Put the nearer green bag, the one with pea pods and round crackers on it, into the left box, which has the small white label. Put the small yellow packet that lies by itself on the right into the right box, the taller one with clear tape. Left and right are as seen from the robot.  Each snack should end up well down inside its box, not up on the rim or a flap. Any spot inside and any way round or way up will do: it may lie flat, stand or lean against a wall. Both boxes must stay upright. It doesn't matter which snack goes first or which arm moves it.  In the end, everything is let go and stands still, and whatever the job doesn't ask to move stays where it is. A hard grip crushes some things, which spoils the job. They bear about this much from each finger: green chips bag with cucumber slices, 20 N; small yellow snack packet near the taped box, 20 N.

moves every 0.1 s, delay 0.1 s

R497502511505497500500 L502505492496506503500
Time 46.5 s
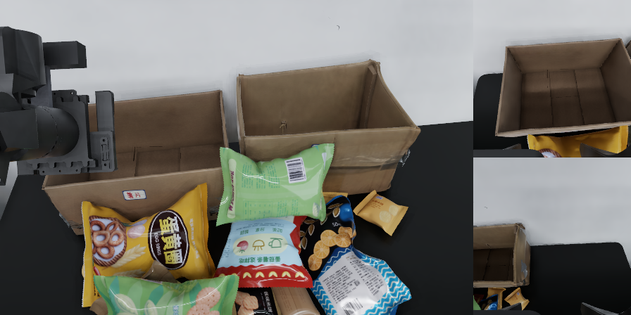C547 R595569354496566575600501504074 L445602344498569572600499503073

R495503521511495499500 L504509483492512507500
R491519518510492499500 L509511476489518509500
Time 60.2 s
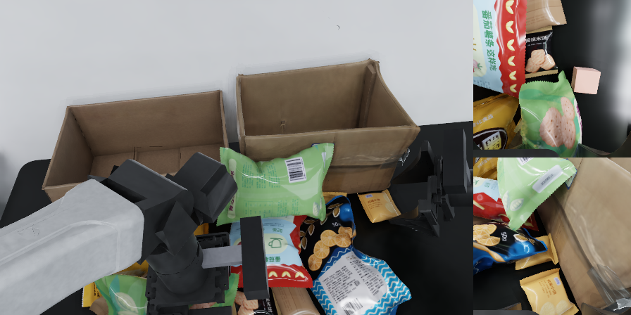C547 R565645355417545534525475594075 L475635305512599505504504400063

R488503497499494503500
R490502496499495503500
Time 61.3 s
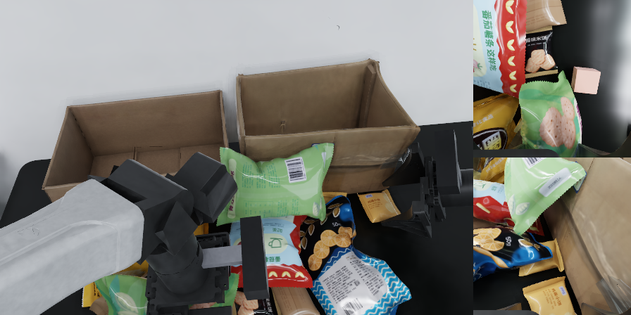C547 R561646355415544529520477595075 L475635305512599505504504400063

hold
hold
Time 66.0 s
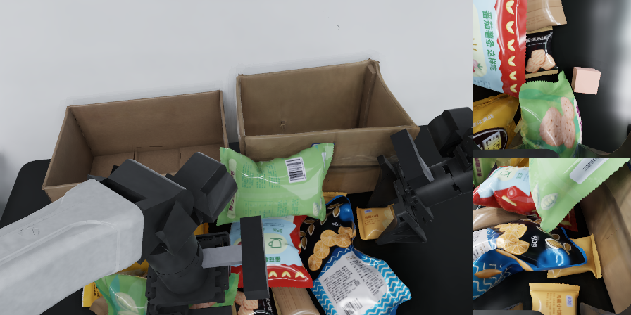C547 R556651347421561501501500600069 L475635305512599505504505400063

R500499502500502500492
R500499503500502500495
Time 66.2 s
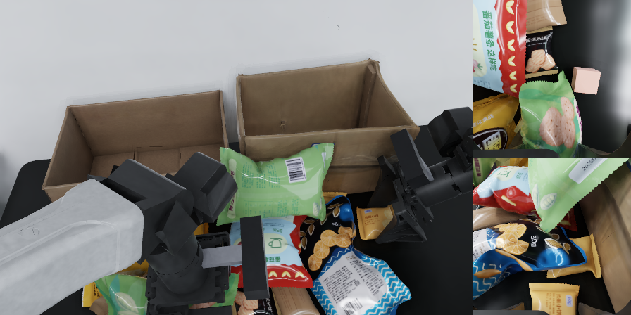C547 R556651347421561501501500600061 L475635305512599505504505400063

R500499502501501500492
R500499501501501500492
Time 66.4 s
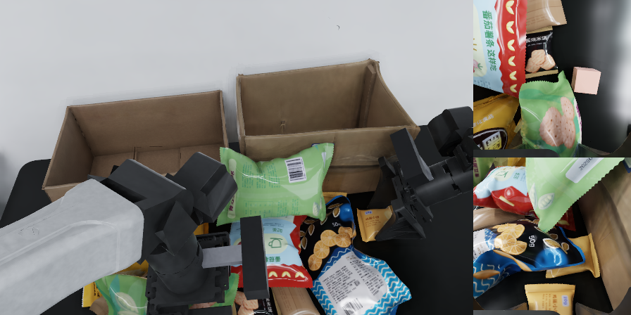C547 R556651348421561502502500600058 L475635305512599505504505400063

R500500500501500500492
R500500499500500501492
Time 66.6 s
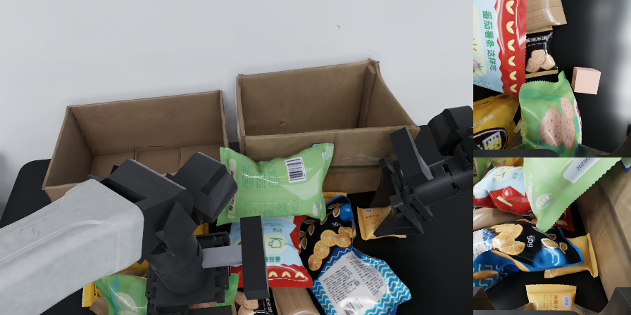C547 R556651348421561502503499600050 L475635305512599505504505400063

R500500498500500500492
R500500498500500500492
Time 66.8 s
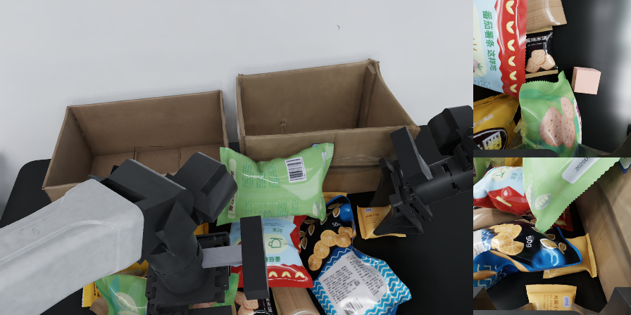C547 R556651349421561503503499600046 L475635305512599505504505400063

R500500498500500500495
R500500497500500500495
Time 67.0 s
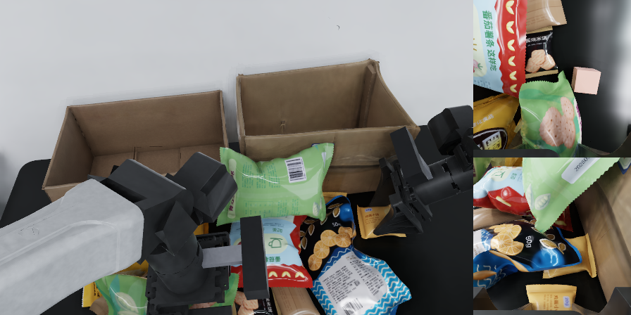C547 R556651349421561503503499600046 L475635305512599505504505400063

R500500497499500500506
R500500497
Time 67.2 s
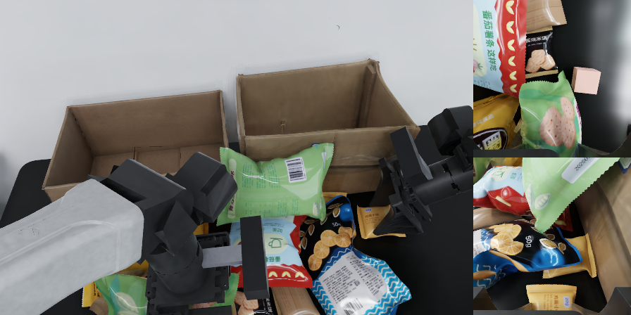C547 R556651349421561503503499600046 L475635305512599505504505400063

R500500497
R500500497
R500500497
R500500497
R500500498
R500500498
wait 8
R502488494496504500500 L493489490497499503500
R503477489493509500500 L486478481494499506500
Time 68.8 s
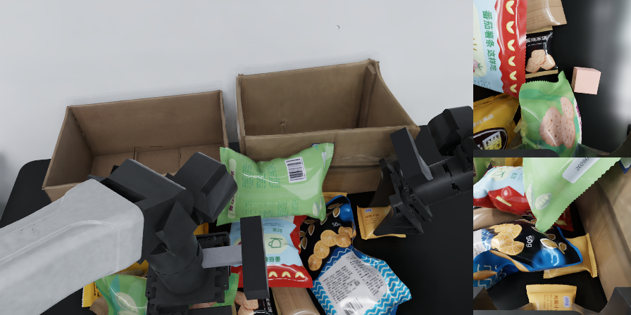C547 R556651348421561503503500600046 L475634305512599505504504400063

R503455490494516499500 L488459485498499504500
R503437497498520499500 L492445492503500501500
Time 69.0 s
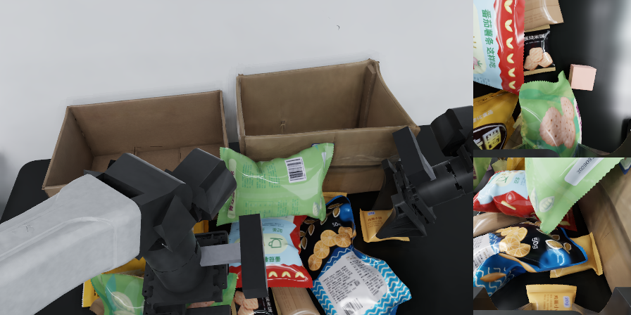C547 R557648345421562503507505600046 L474631304511599504504503400063

R501434501499524498500 L495438504509500498500
R500440502498527498500 L495438512512501496500
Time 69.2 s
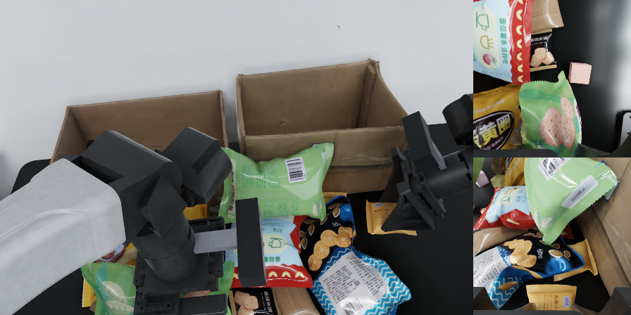C547 R557638344422562510516505599046 L474621305513599508505507400063

R499447502496529497500 L491444519512500497500
R499448504495531497500 L487449525512500498500
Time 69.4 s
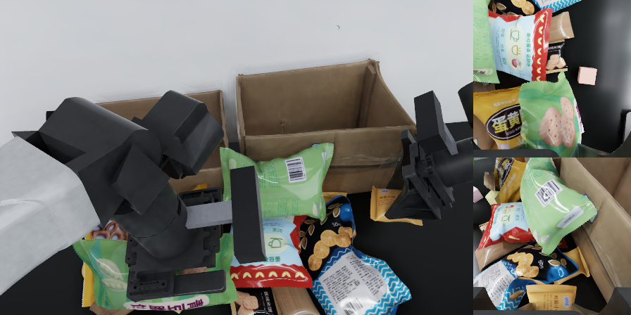C547 R556629342424563519528505596046 L475610308518597517506516401063

R499444508497532497500 L486451533514500498500
R499438512500532498500 L487453539515500497500
